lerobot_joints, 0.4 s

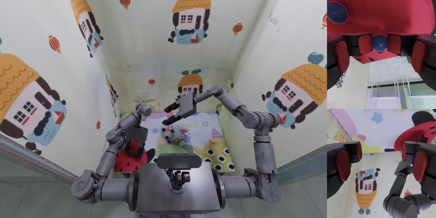R joints 30 90 104 45 31 67 94, 536 25 287, 10 67 -74, -99 15 0, 106. L joints 5 97 -14 -37 -87 122 -23, 323 307 31, -46 19 -87, -44 -90 3, 6. Camera -124 56 1162, 65 -1 -76, -2 -100 0
{"right_j1.pos": 30.4, "right_j2.pos": 89.9, "right_j3.pos": 104.5, "right_j4.pos": 45.1, "right_j5.pos": 30.9, "right_j6.pos": 66.9, "right_j7.pos": 93.9, "right_grip.pos": 100, "left_j1.pos": 5.4, "left_j2.pos": 97.4, "left_j3.pos": -13.6, "left_j4.pos": -37.1, "left_j5.pos": -86.9, "left_j6.pos": 122.2, "left_j7.pos": -23.1, "left_grip.pos": 5}

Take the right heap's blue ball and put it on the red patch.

{"right_j1.pos": 30.2, "right_j2.pos": 90.2, "right_j3.pos": 104.5, "right_j4.pos": 44.9, "right_j5.pos": 30.9, "right_j6.pos": 67.0, "right_j7.pos": 94.3, "right_grip.pos": 100, "left_j1.pos": 5.7, "left_j2.pos": 97.4, "left_j3.pos": -13.3, "left_j4.pos": -36.8, "left_j5.pos": -86.7, "left_j6.pos": 121.9, "left_j7.pos": -22.8, "left_grip.pos": 56}
